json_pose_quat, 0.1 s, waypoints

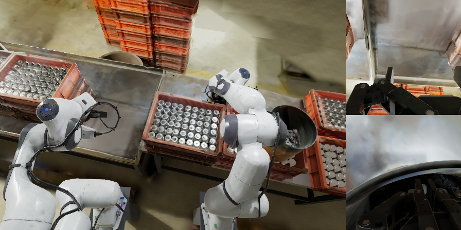R 678 -308 133, 23 21 -95, 68 -73 0, 12. L 347 352 388, 46 -1 -89, 1 100 -1, 88. Camera -84 -37 1192, 49 1 -87, 6 -100 1
{"right": {"position": [0.678, -0.308, 0.133], "rotation": [0.057, -0.919, -0.361, -0.147], "gripper": 0.012}, "left": {"position": [0.347, 0.352, 0.388], "rotation": [0.235, 0.006, 0.972, -0.004], "gripper": 0.088}}

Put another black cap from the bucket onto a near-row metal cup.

{"right": {"position": [0.675, -0.310, 0.144], "rotation": [0.058, -0.919, -0.363, -0.145], "gripper": 0.000}}
